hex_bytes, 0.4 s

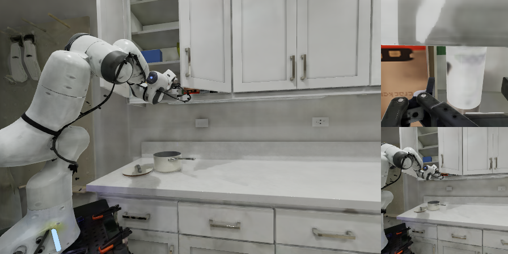R -118 -246 1144, 24 -3 97, -97 0 24, 82. Camera 342, 0 4 100, 100 2 0

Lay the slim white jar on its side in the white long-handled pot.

8098027FB8008008000D4
